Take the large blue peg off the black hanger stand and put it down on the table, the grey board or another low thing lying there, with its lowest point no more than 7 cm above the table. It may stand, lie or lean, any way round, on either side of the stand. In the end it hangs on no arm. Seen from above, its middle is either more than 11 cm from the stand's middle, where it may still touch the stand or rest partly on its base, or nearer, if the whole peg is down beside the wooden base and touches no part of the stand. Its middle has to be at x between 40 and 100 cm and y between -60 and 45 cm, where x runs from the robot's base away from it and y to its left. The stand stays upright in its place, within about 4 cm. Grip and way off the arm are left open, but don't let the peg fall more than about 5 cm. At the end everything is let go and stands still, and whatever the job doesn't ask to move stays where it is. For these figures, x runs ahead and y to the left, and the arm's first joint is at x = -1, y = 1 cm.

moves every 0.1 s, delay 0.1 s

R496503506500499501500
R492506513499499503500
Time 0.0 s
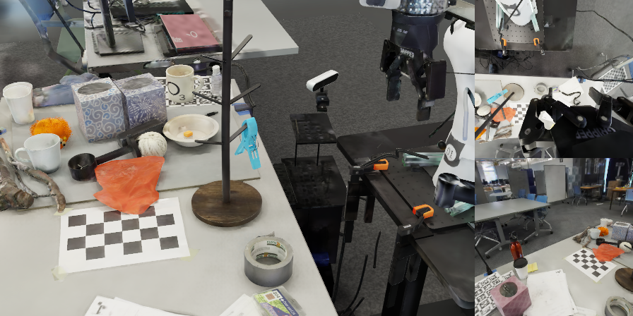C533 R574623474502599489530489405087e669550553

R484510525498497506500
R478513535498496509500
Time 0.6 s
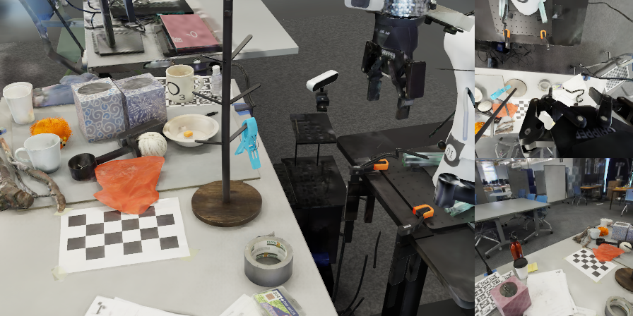C533 R567628484496599487534489407087e672552555

R481510536498496510500
R481510536498495510500
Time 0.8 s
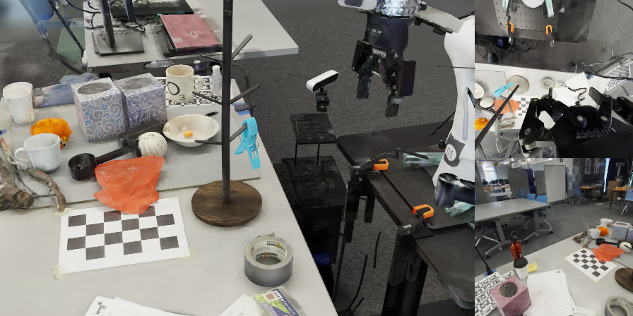C533 R563630490492599485536489407087e674553557

R480511538498495511500
R477512543498495512500
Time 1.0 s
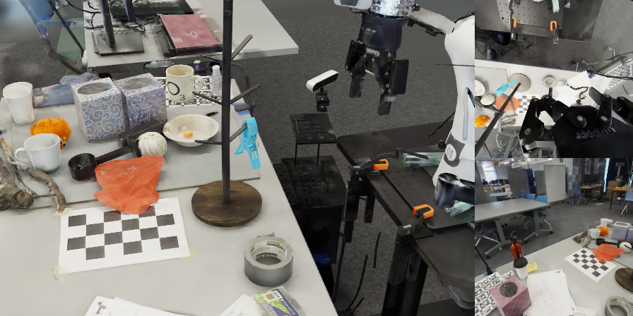C533 R561632494489598484538489408087e676554558

R482510536499496510500
R482510537499496510500
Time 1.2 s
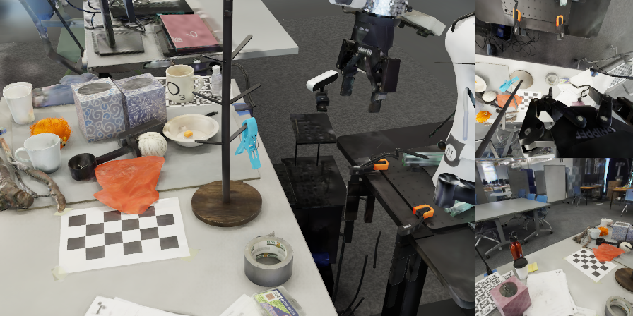C533 R558634500486597482540489409087e677555558

R480510538499495511500
R477512542499495512500
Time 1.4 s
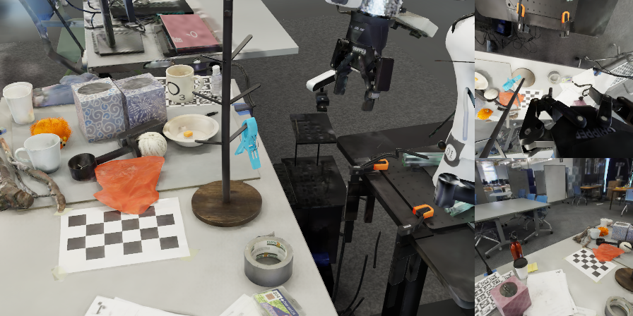C533 R555635504483597481542490410087e678556559

R482509535499496509500
R483510536499496509500
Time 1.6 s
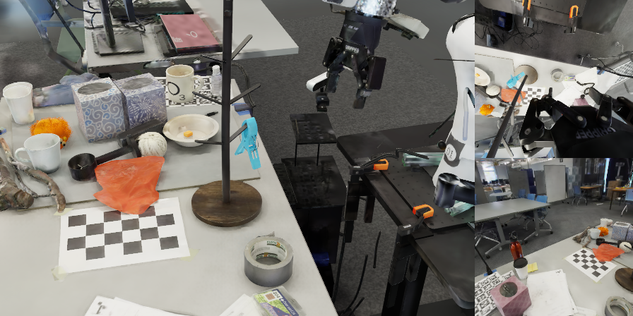C533 R552637510479596479544490411087e679557559

R481510537499495510500
R477512542499495512500
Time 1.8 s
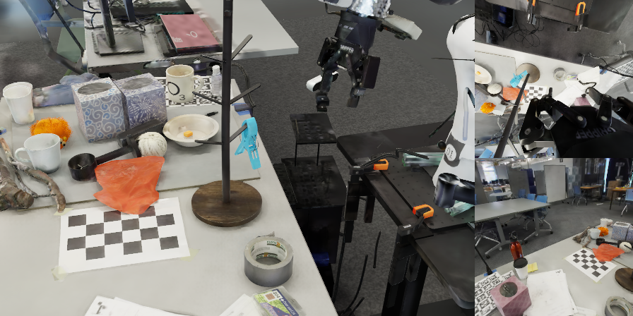C533 R550639514476595478546491411087e679557560

R482510534500496510500
R482511535500496509500
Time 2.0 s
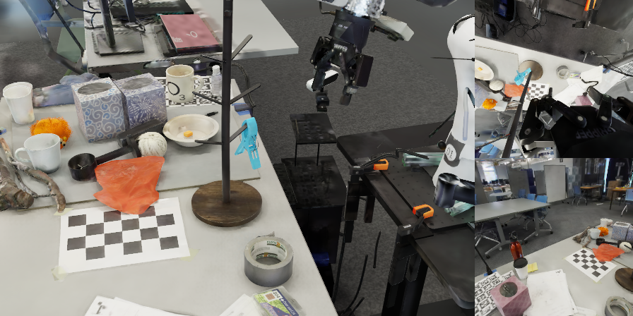C533 R547640519472593476548492412087e679557560

R480512536500495510500
R476514542500495510500
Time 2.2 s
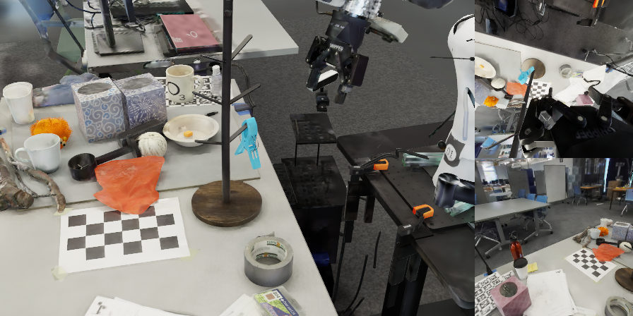C533 R545642524469592475549492413087e679557561

R480512535500496508500
R479514536500496508500
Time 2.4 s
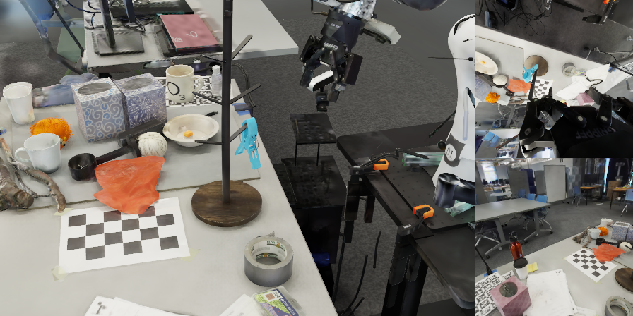C533 R542644529466590473551493414087e678557562

R477514537501495509500
R474517541500495510500
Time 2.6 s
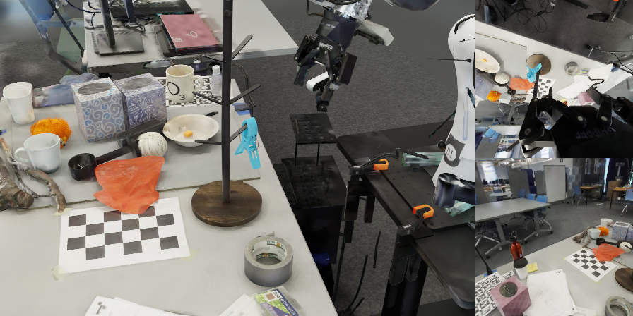C533 R539645533463588471553494415087e676556563

R479514532501495508500
R478515530500495508500
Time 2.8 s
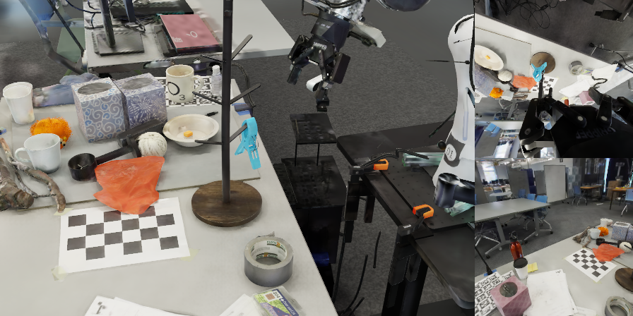C533 R536648539460587470554496416087e673555564

R474515530500495508500
R470516534500495509500
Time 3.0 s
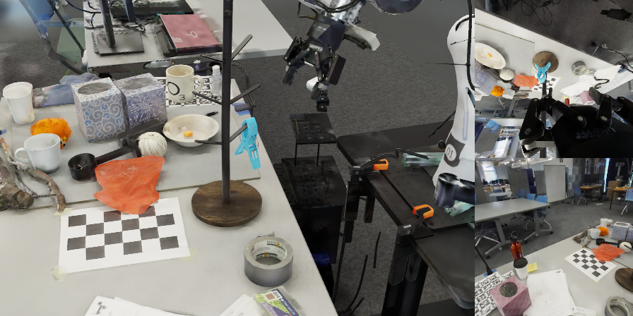C533 R534650543458585468556497417087e671554566

R474513529500496507500
R474513526500496507500
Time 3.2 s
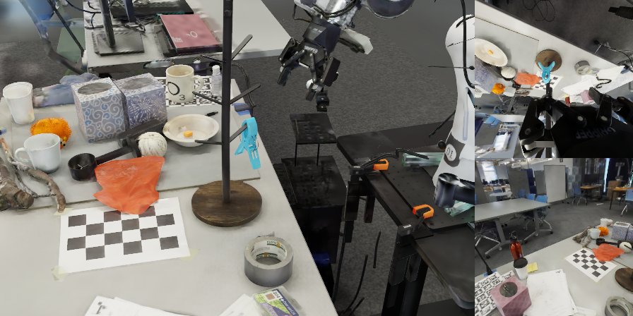C533 R531653548455583467558498418087e667554570

R475512521501497506500
R475511519501497506500
